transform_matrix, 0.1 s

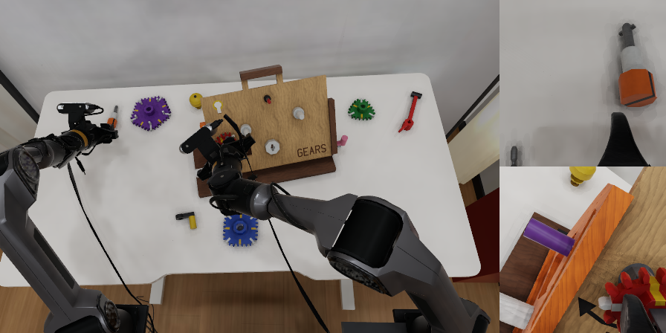R 389 99 170, 75 15 -64, 46 -81 36, 21. L 506 468 59, 69 0 -72, 0 -100 0, 45. Camera 14 -10 873, 41 6 -91, 2 -100 -6
right matrix: 0.468 0.465 0.752 0.389 0.567 -0.810 0.148 0.099 0.678 0.357 -0.642 0.170; gripper: 0.021
left matrix: 0.722 0.001 0.692 0.506 -0.002 -1.000 0.003 0.468 0.692 -0.004 -0.722 0.059; gripper: 0.045

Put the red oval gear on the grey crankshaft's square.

right matrix: 0.466 0.471 0.749 0.395 0.571 -0.807 0.152 0.099 0.676 0.356 -0.645 0.164; gripper: 0.000
left matrix: 0.722 0.000 0.692 0.506 -0.003 -1.000 0.003 0.468 0.692 -0.004 -0.722 0.059; gripper: 0.044
